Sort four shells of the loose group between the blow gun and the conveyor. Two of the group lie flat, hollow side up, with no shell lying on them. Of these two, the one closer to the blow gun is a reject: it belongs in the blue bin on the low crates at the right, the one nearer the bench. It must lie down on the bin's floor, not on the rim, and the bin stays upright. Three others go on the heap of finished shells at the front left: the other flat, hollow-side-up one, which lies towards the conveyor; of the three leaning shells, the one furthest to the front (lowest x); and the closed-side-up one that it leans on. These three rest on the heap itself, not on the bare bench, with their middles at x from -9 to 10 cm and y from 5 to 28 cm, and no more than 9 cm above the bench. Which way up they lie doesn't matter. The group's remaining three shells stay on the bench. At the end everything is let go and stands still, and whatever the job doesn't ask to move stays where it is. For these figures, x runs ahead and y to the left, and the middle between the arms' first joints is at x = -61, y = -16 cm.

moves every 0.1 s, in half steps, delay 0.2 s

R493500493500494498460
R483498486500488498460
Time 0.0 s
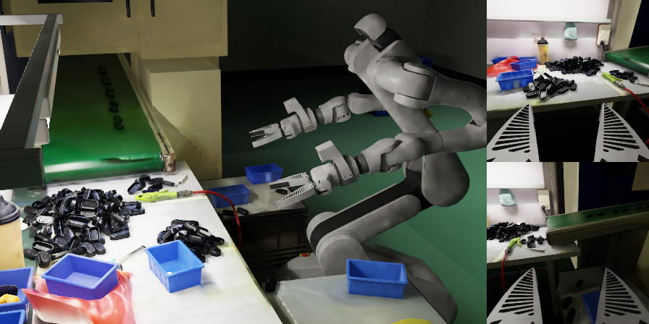C520 R512662752406533493493500600110e674619747 L525661621407534489488500599119e689613637

R461494470500476496460
R442490458501464492462
R416484437503452490469
R396478421505444488493
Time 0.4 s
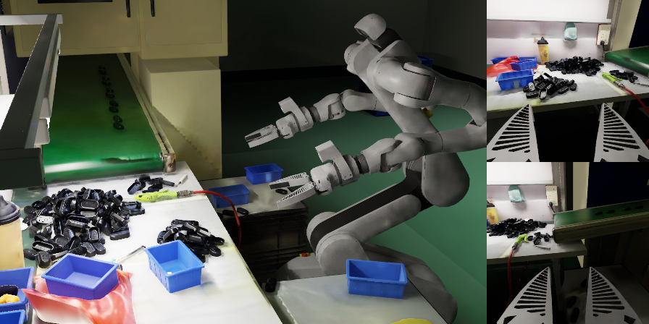C520 R505663746412540475473501596038e657635759 L525661621407534489488500599119e689613637

R378478413510450485500e192632641
R368478412516462482500e163570606
R370484414519484476500e168482620
R407480448515496488500e285454596
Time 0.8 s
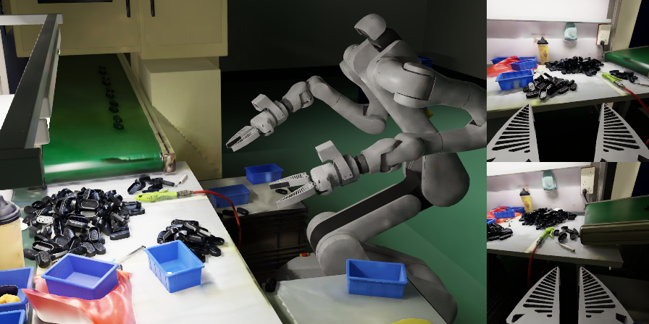C520 R488663730427550453448504585035e622655776 L525661621407534489488500599119e689613637

R400498439519506476500e259432559
R383512425522526462500e227404534
R361518421523546452500e188244622
R383512448524544458500e232244621
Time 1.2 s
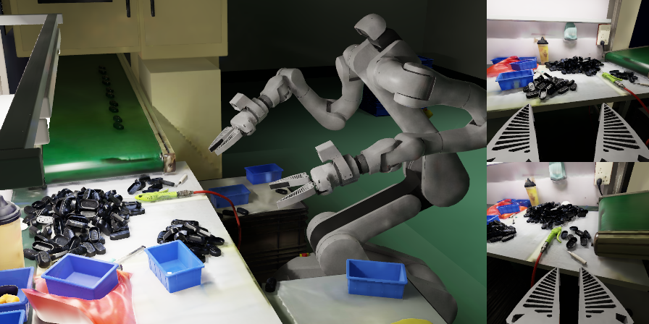C520 R476663716433557452446506584035e587651787 L525661621407534489488500599119e689613637

R365544518530576443500e219134611
R371566601534584445500e285168592
R345584633537608435500e280126531
R322588662537624433500e296120487
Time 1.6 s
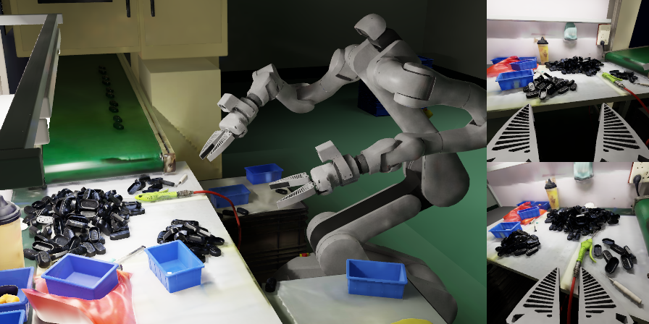C520 R475656677445561443438515577035e556632791 L525661621407534489488500599119e689613637

R302582680537634433500e317144443
R296570704540632444500e352180434
R290552717543624456500e383220429
R298524722541610474500e419274443
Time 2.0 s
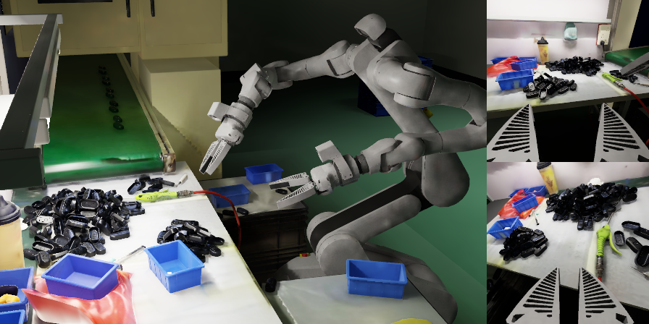C520 R473667669455578456459526587035e537607787 L525661621407534489488500599119e689613637

R321488696535586492500e452336457
R377448616519548508500e478406476
R451456523503512508500
R494490499
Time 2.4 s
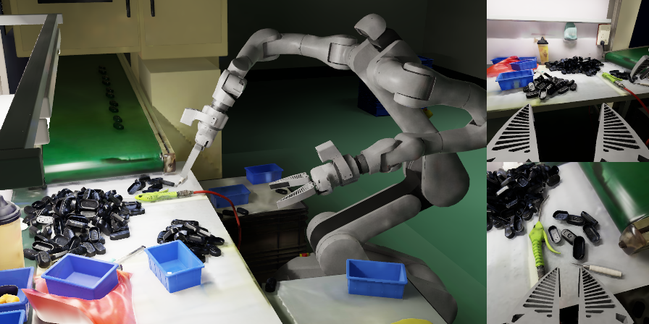C520 R449669695450586490500512599035e528587782 L525661621407534489488500599119e689613637

hold
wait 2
R490508503
R477518504
R459542506500498500500
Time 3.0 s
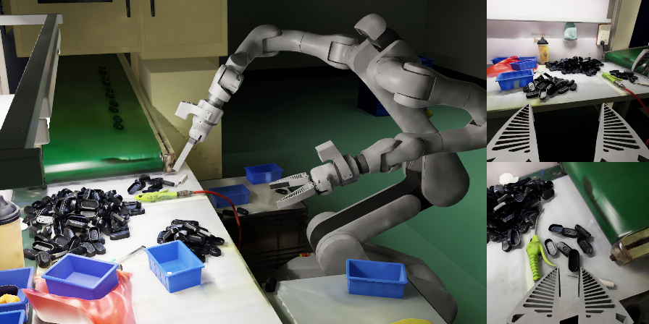C520 R447668695449585490501512599035e527584780 L525661621407534489488500599119e689613637

R447562507e489500473
R465564506502498498500e489496473
R476536498
R488524495
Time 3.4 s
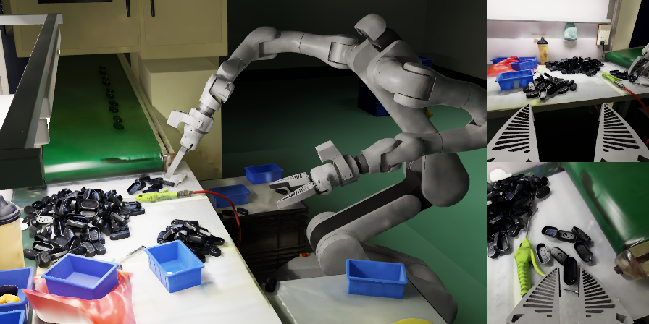C520 R439678697450586490500512599035e526585778 L525661621407534489488500599119e689613637

R498524502
R502516502e498492496
R500510502e498490498
R494496497
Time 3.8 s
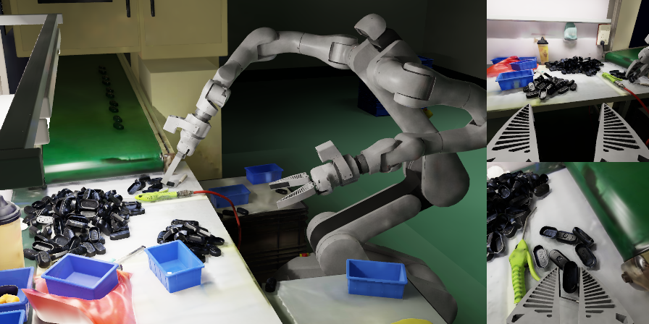C520 R439682697450586490500512599035e525585776 L525661621407534489488500599119e689613637

R496496498
R498498500
R498498500
hold
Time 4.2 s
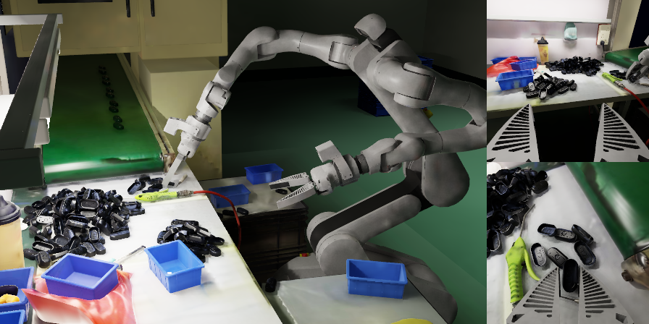C520 R438682696450586490500512599034e525585775 L525661621407534489488500599119e689613637

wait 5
R500500500500500500495
R500500500500500500495
R500500500500500500494
R500500500500500500494
R500500500500500500494
R500500500500500500494
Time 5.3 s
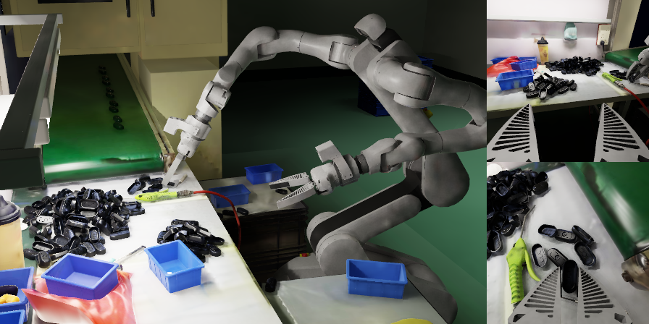C520 R438682696450586490500512599027e525584775 L525661621407534489488500599119e689613637

R500500500500500500495
R500500500500500500495
R500488500500500500507
R500474500
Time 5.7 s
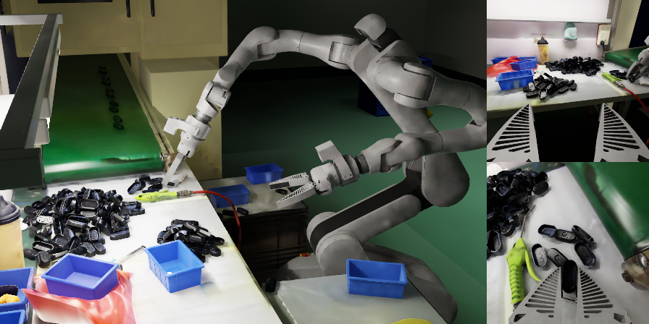C520 R438681696449586490500512599026e525584775 L525661621407534489488500599119e689613637

R503450490
R506434479
R507444473e495456485
R509464473e496462481
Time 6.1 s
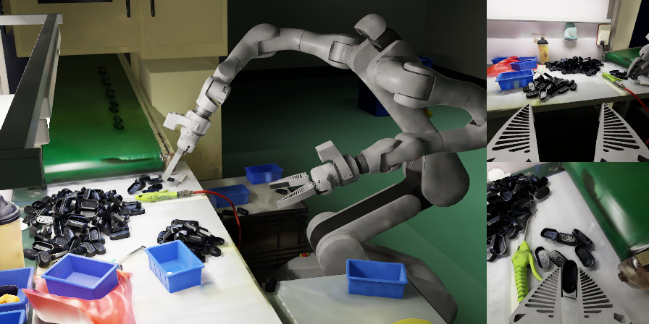C520 R439673694450586490500512599026e525580775 L525661621407534489488500599119e689613637

R502478482
R499490492
hold
hold
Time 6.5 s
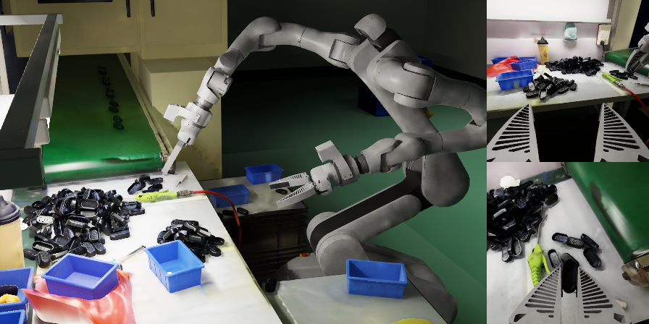C520 R439669691449586489499512599026e524576773 L525661621407534489488500599119e689613637

hold
R503500486502494500500
R507500473502490500500
R514498441502480502500
R516496419504474504500
R526494386506464505500
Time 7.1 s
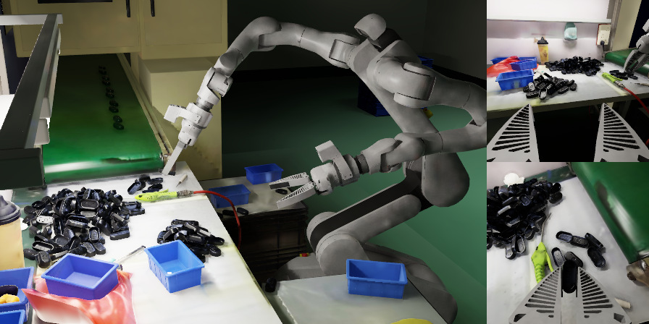C520 R441669684450585486491510599026e523575768 L525661621407534489488500599119e689613637

R533494361505456507500
R540498349503452506500
R542502350503452506500
R542500350503452506500
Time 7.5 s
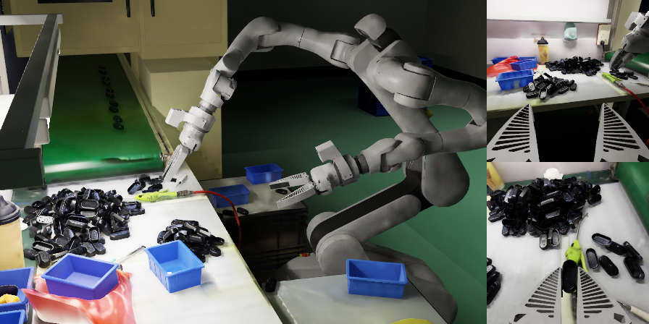C520 R445667662450583476466507594026e521575757 L525661621407534489488500599119e689613637

R542500348503452506500e502534408
R544502350503454508500e508544404
R547516358503456506500
R543524378502462504500
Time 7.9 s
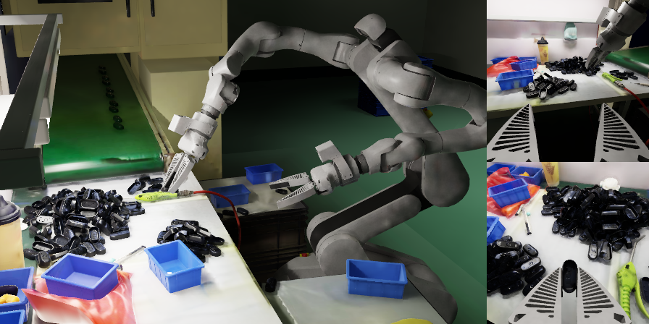C520 R452665629456580460434501575026e523579737 L525661621407534489488500599119e689613637

R537530395502470502500
R525544438502484500500
R520548466502494498500e518550462
R511538487e510542483
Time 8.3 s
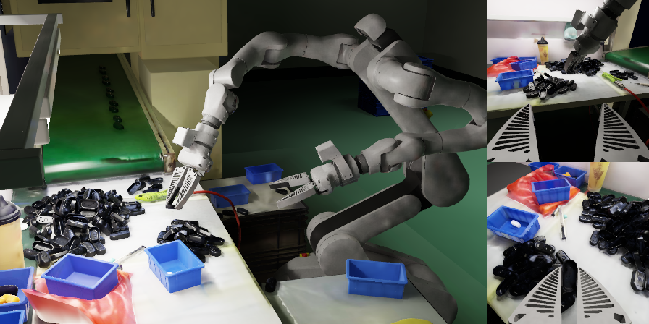C520 R457669612461579453423500563026e526585725 L525661621407534489488500599119e689613637

R515532493
R508518499
R506508499
R504506498500500500514
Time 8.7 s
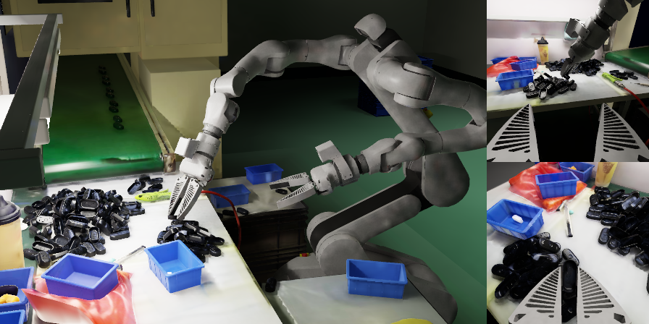C520 R457674610462580454422499563026e528590720 L525661621407534489488500599119e689613637

R504506500500500500510
R502502500500500500505
hold
hold
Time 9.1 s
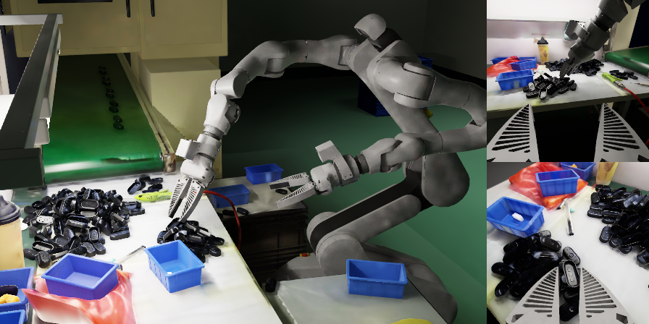C520 R458674610462580454422499563036e528590720 L525661621407534489488500599119e689613637

hold
hold
hold
hold
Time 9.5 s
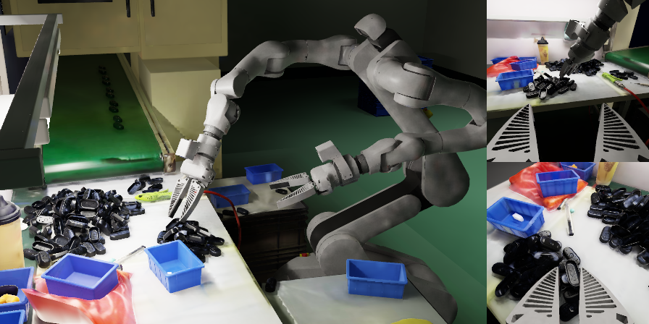C520 R458674610462580454422499563036e528590720 L525661621407534489488500599119e689613637

hold
R500488500
R500476500
R499464512
R496456524502502498500
R486470557504508498478
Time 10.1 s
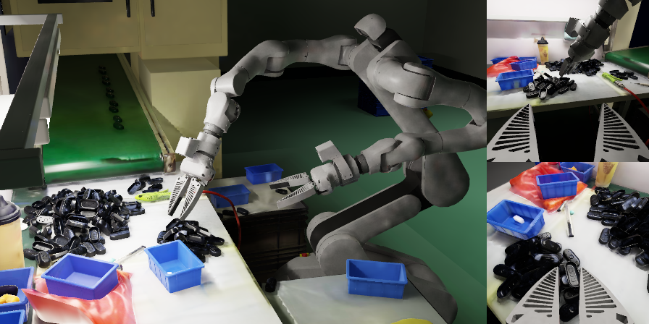C520 R458670611462580454423500563036e527588723 L525661621407534489488500599119e689613637

R480486580506512499478
R472496612508516499491e474502580
R466494629508520499500e477508588
R468512650511520495500
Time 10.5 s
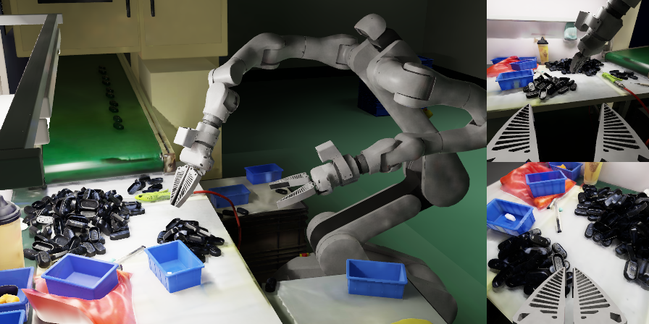C520 R453666628458582461429497570012e523585734 L525661621407534489488500599119e689613637

R470512650511520493500
R468504650511520495500
R466500651511520495500e498508576
R466502651511520495500e503512571
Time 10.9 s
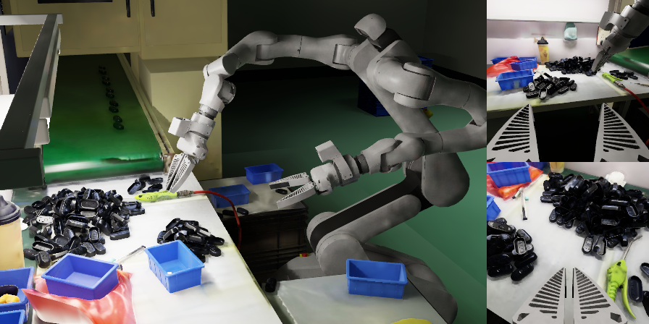C520 R448668653456585471438494578012e521585748 L525661621407534489488500599119e689613637

R470512650511520493500
R474512648511520493500
R473506646511520493500
R475502620509516495500
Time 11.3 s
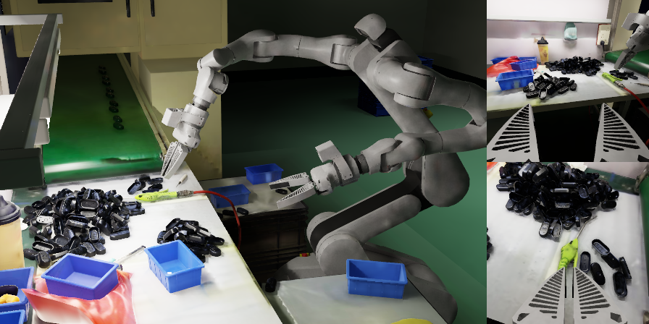C520 R441669682456588484449491586012e521586761 L525661621407534489488500599119e689613637

R480500598506514497500
R487500571506510497500
R490500555504506496500
R497500530
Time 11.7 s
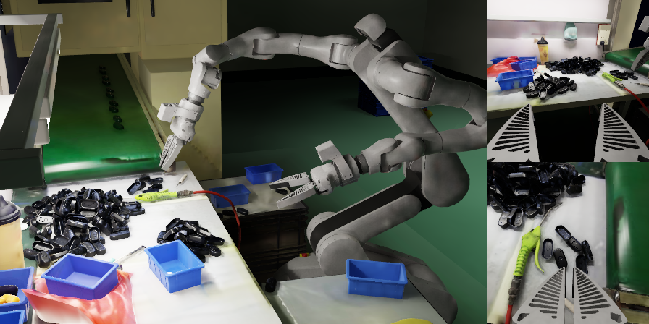C520 R436669701457590492458488590012e523585768 L525661621407534489488500599119e689613637

R501500512
R502500504
R502500504
R504500502
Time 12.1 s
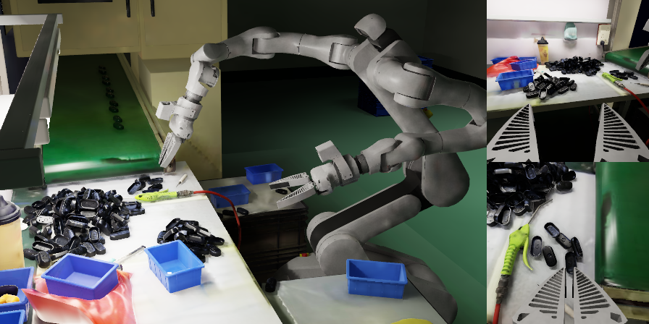C520 R436669705458590493459487590012e523584769 L525661621407534489488500599119e689613637

R504500502
R502500504
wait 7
R494510495
R487520491500498500500
R476544481500494500500
R470566477500492498500
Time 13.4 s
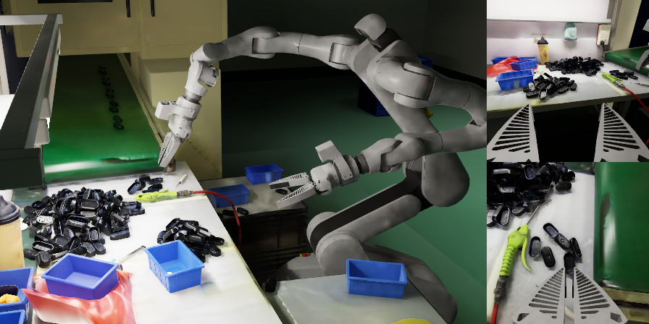C520 R434669704457590493458487590012e522585767 L525661621407534489488500599119e689613637

R484566480500494496500
R497554486
R503538492
R503526494
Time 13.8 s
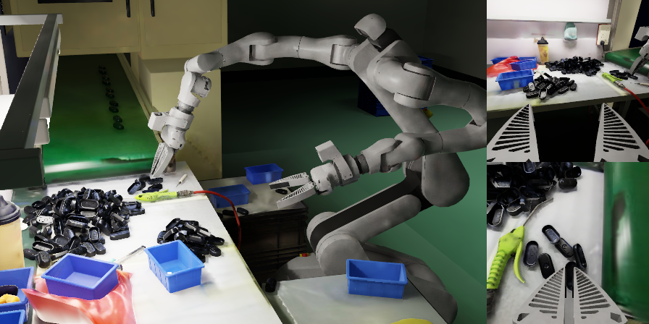C520 R429680702458590492455487588012e521589761 L525661621407534489488500599119e689613637

R501514494
R500508496
R500506496
R500506496
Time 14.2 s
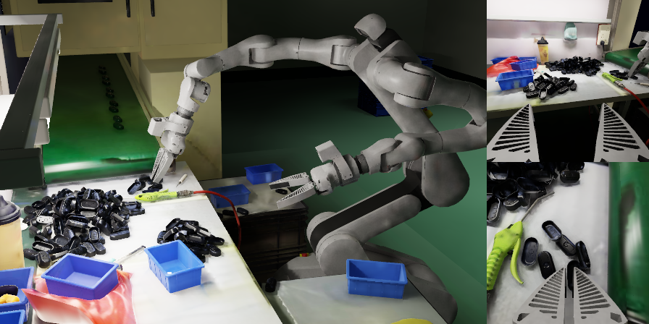C520 R429682701458591492455487588012e521591760 L525661621407534489488500599119e689613637

R502506496
R502506496
R502506496
R502506496
R502506496
R502506496
R500504498
R500504500
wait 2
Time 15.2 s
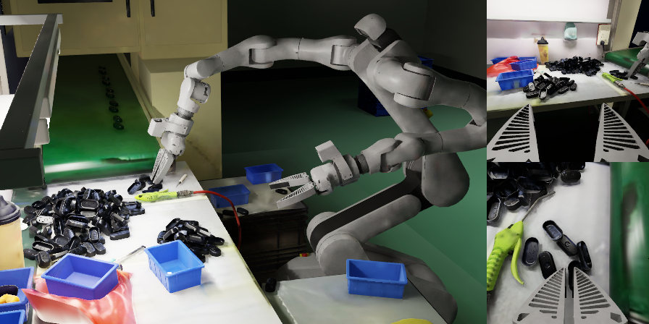C520 R429683701458591492455487588012e521591760 L525661621407534489488500599119e689613637

hold
R500500500500500500487
R500500500500500500487
hold
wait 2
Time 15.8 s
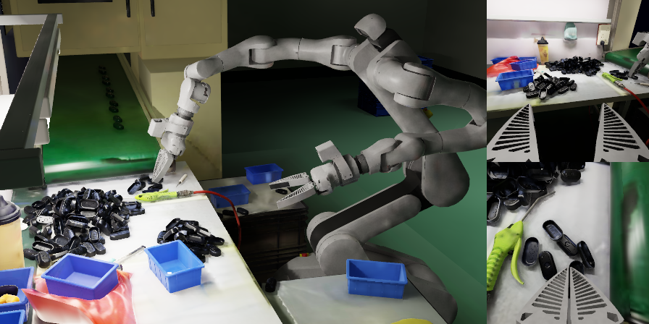C520 R429683701458591492455487588000e521591760 L525661621407534489488500599119e689613637

hold
R502498496
R507494493
R507482493
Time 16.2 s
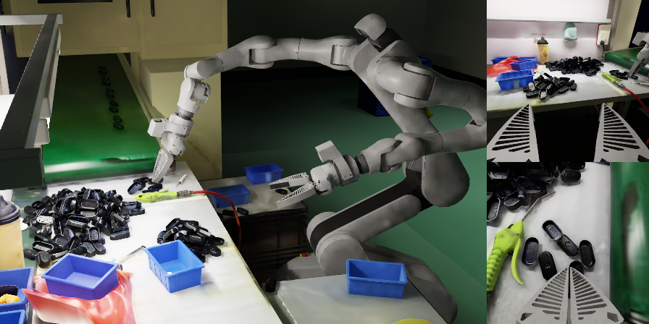C520 R429683701458590492455487588000e521591760 L525661621407534489488500599119e689613637

R505470492
R504446484
R505428474
R505440468
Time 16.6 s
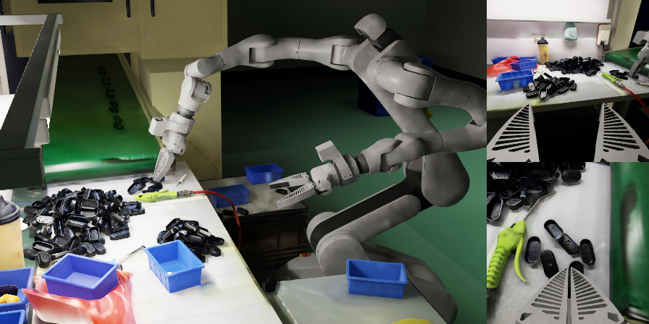C520 R431678699459591492455487588001e521589759 L525661621407534489488500599119e689613637

R505458472
R504476482
R499484490
R499490494
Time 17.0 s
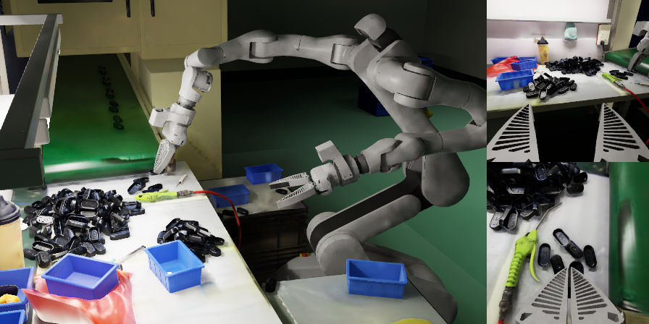C520 R432672696459591492455487588001e521586758 L525661621407534489488500599119e689613637

R501490494
R500490496
R500490496
R499490494
R499490494
R499490494
R498490496
R501490494
R501490494
R501490494
R506488479498498502499
R514488463496494504499
R520486440493490505499
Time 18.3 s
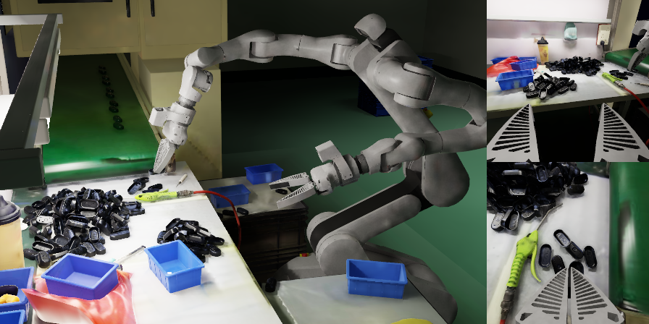C520 R432672695459591492454487588001e521586758 L525661621407534489488500599119e689613637

R528488428493490505499
R543488398491486505499
R556490371489480505499
R563490358487478507499e499526468
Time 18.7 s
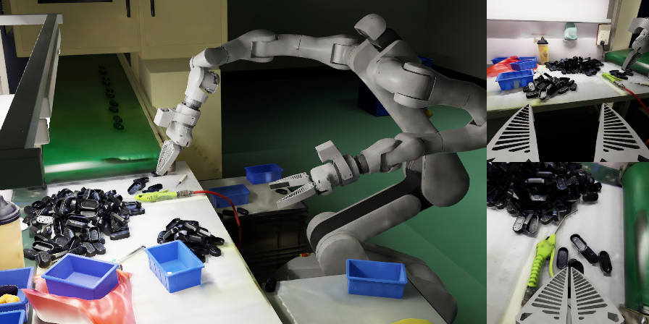C520 R437670682456589486449488585001e521586757 L525661621407534489488500599119e689613637

R563490358487478507499e500532462
R567498360487478505499
R565494360489478505499
R565488356487478505499
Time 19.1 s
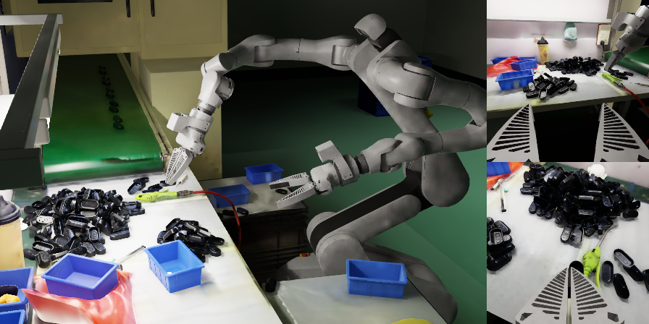C520 R449669655455585472437492577001e521590751 L525661621407534489488500599119e689613637

R568488354485478505499
R565488356485478505499e513532433
R566488354485476505499e520534426
R573500361488476501499
